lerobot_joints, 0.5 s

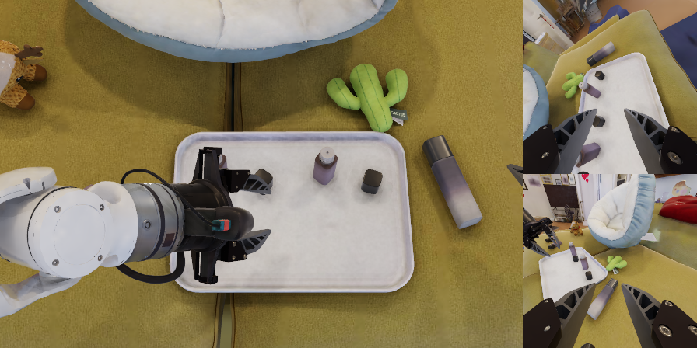R joints -80 -30 80 -54 38 -9 69, 483 -407 140, 61 66 -44, 74 -67 3, 43. L joints 31 -56 2 -91 -19 16 -20, 461 -97 83, 30 -66 -69, -88 9 -47, 43. Camera 117 -82 895, 44 -2 -90, -5 -100 0
{"right_j1.pos": -80.1, "right_j2.pos": -30.1, "right_j3.pos": 79.7, "right_j4.pos": -53.8, "right_j5.pos": 38.5, "right_j6.pos": -9.1, "right_j7.pos": 69.5, "right_grip.pos": 49, "left_j1.pos": 30.5, "left_j2.pos": -55.8, "left_j3.pos": 1.9, "left_j4.pos": -91.1, "left_j5.pos": -18.6, "left_j6.pos": 15.8, "left_j7.pos": -20.2, "left_grip.pos": 49}

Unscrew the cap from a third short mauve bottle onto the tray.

{"right_j1.pos": -79.9, "right_j2.pos": -29.9, "right_j3.pos": 79.2, "right_j4.pos": -53.8, "right_j5.pos": 39.0, "right_j6.pos": -9.3, "right_j7.pos": 69.3, "right_grip.pos": 51, "left_j1.pos": 20.4, "left_j2.pos": -53.8, "left_j3.pos": 8.2, "left_j4.pos": -94.0, "left_j5.pos": -8.5, "left_j6.pos": 16.1, "left_j7.pos": -32.6, "left_grip.pos": 50}
